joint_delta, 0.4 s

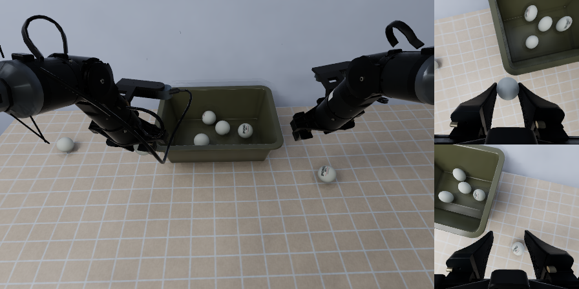R joints 15 109 -77 1 37 -1, 440 -173 115, 42 11 -90, 28 -96 1, 65. L joints -13 100 -71 -2 45 -1, 390 186 125, 34 -8 -94, -22 -98 1, 39. Camera 15 23 519, 69 2 -72, 0 -100 -2

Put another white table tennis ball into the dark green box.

R477465586509458490501 L445601310536588418496
